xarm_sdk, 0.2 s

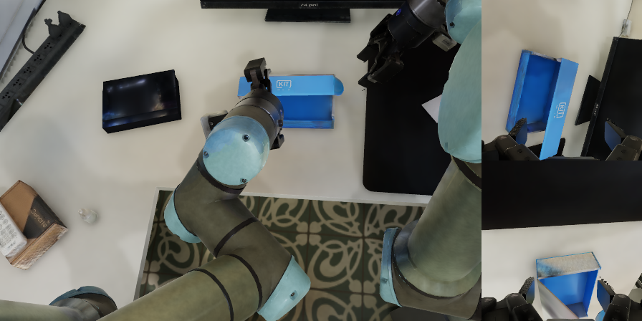R 487 -263 110, 6 57 -82, -91 38 19, 72. L 436 -56 215, 65 -29 -71, 73 -5 69, 88. Camera 12 12 902, 42 3 -91, -27 -95 -16
right.set_servo_cartesian([487.4, -263.4, 109.8, 166.7, 32.4, -119.9])
right.set_gripper_position(701)
left.set_servo_cartesian([435.9, -55.9, 215.3, 135.9, 10.0, 76.1])
left.set_gripper_position(850)

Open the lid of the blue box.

right.set_servo_cartesian([491.8, -259.7, 98.9, 166.3, 32.9, -118.0])
right.set_gripper_position(704)
left.set_servo_cartesian([437.9, -70.9, 208.2, 135.5, 8.3, 73.0])
